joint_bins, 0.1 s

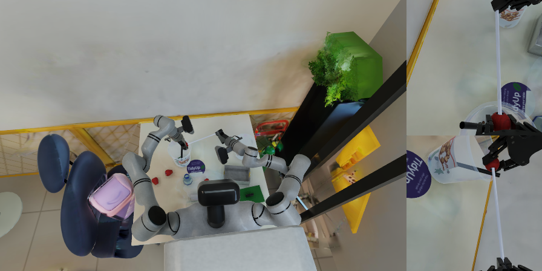R joints 45 83 -127 -108 -157 -55 143, 498 -75 221, 75 35 -55, 49 25 83, 5. L joints -72 -86 109 54 106 88 -136, 462 116 188, 15 -22 -96, -97 -22 -10, 31. Camera -148 41 1277, 52 -3 -85, -9 -100 -2

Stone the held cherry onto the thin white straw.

128 128 128 128 128 128 128 0 127 127 128 126 128 128 128 0
